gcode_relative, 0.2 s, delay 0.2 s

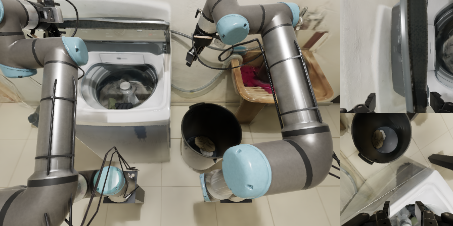R 449 -52 1128, 5 21 -98, -82 56 8, 44. L 514 455 1272, 81 -2 -59, -59 1 -81, 87. Camera -125 49 1681, 49 -1 -87, 0 -100 1

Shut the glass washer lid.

T1 G91 G1 X0.0 Y0.0 Z0.0 A0.0 B0.0 C0.0 S44.2
T2 G91 G1 X-5.3 Y0.3 Z-5.6 A0.0 B0.0 C0.0 S87.5
